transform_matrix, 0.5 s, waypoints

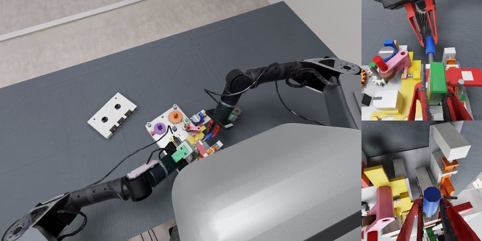R 317 -122 105, -34 43 -84, -94 -22 27, 14. L 289 -15 144, 24 -83 -50, -97 -24 -8, 14. Camera 169 76 773, 34 -15 -93, -40 -91 0
right matrix: 0.069 -0.936 -0.345 0.317 -0.876 -0.222 0.427 -0.122 -0.477 0.272 -0.836 0.105; gripper: 0.014
left matrix: 0.052 -0.969 0.244 0.289 -0.505 -0.236 -0.830 -0.015 0.862 -0.080 -0.501 0.144; gripper: 0.014

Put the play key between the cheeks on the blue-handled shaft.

right matrix: 0.080 -0.934 -0.347 0.315 -0.871 -0.235 0.431 -0.113 -0.484 0.268 -0.833 0.106; gripper: 0.012
